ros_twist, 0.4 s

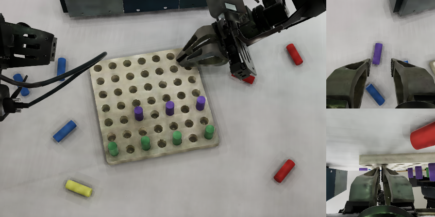R 401 -31 28, -17 82 -55, -98 -18 3, 2. L 416 230 47, 49 -9 -87, -18 -98 1, 31. Camera -1 5 702, 42 0 -91, 0 -100 0

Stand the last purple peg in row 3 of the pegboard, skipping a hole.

right_twist: {linear: {x: 0.000, y: 0.000, z: -0.001}, angular: {x: 0.00, y: 0.00, z: 0.00}}
right_gripper: {position: 0.001}
left_twist: {linear: {x: 0.009, y: 0.008, z: -0.011}, angular: {x: 0.02, y: 0.00, z: -0.11}}
left_gripper: {position: 0.031}
